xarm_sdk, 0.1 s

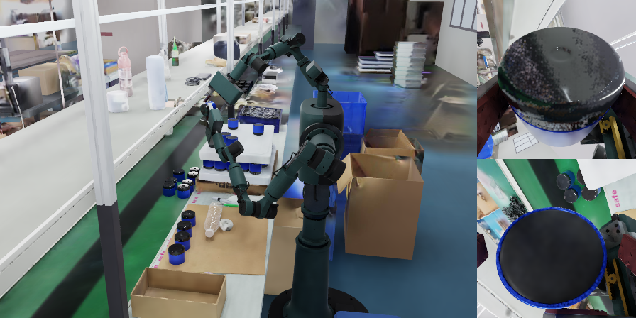R 481 -153 417, 59 5 -80, -73 47 -51, 84. L 494 -128 401, 37 -78 50, -26 43 86, 58. Camera 86 1829 897, 13 -93 -34, -99 -14 0
right.set_servo_cartesian([481.1, -152.8, 416.6, -147.8, 18.3, -111.6])
right.set_gripper_position(825)
left.set_servo_cartesian([494.0, -127.6, 401.4, 59.9, -2.6, 26.9])
left.set_gripper_position(577)

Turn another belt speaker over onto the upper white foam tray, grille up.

right.set_servo_cartesian([487.9, -149.0, 411.6, -147.5, 18.7, -111.2])
right.set_gripper_position(831)
left.set_servo_cartesian([493.9, -127.7, 401.4, 60.0, -2.5, 26.9])
left.set_gripper_position(437)
